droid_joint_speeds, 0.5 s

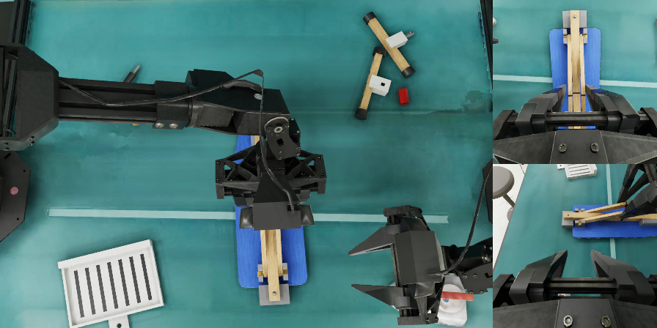R joints 35 -8 60 -106 24 128, -121 -145 88, -5 76 -65, 100 5 -1, 35. L joints 7 33 -10 -24 70 102, -25 -21 64, -38 -2 -92, -5 100 0, 30. Camera -164 5 799, 27 1 -96, 0 -100 -1

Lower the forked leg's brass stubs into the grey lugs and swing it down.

[0.00, 0.00, 0.00, 0.00, 0.00, 0.00, 0.36, 0.17, 0.15, 0.02, -0.39, 0.07, 0.35, 1.00]
